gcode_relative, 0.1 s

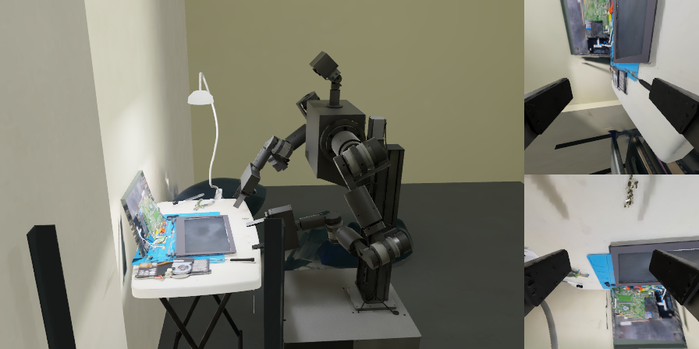R 460 -67 81, 51 0 -86, 0 100 0, 86. L 409 284 91, 98 0 -21, -21 -1 -98, 86. Base. Head 0 46. Camera 479 1773 871, -7 -94 -34, -100 7 0

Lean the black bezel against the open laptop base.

M100 (base) 4.9 0.0 0.0
